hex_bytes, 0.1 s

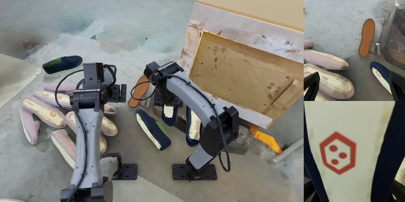R 93 652 427, 22 96 18, 96 -19 -19, 75. L -155 563 434, 5 73 69, 100 0 -8, 98. Camera 849, 1 83 56, 100 -2 0

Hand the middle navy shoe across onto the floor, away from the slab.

8627827D586982F81DA677DE84780A7E7850809000
